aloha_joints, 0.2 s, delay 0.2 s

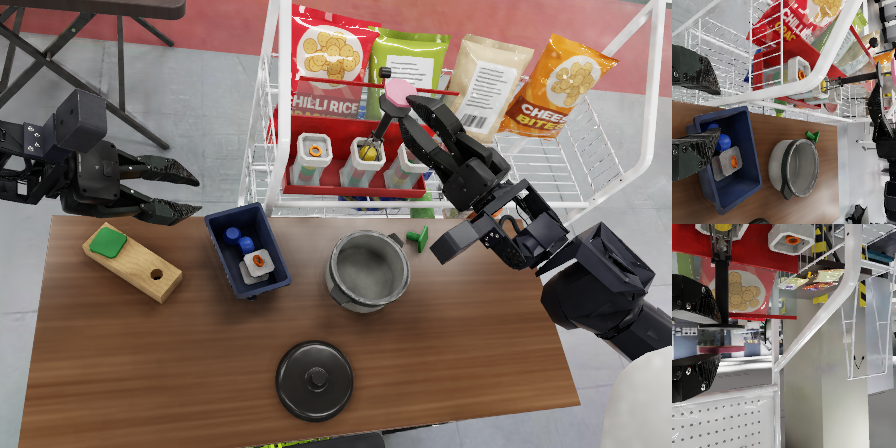R joints -18 -46 39 -109 44 11 -2, 579 -101 252, 85 53 0, 1 -1 100, 30. L joints -66 56 -91 -66 51 -18 -58, 506 197 130, 11 -85 -52, -99 -8 -7, 36. Camera 157 204 747, 42 -29 -86, -15 -96 25
[-1.147, 0.976, -1.589, -1.148, 0.896, -0.313, -1.019, 0.39, -0.314, -0.808, 0.688, -1.911, 0.774, 0.194, -0.040, 0.32]

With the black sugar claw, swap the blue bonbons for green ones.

[-1.147, 0.976, -1.589, -1.148, 0.896, -0.313, -1.019, 0.38, -0.311, -0.791, 0.707, -1.862, 0.786, 0.177, -0.075, 0.28]
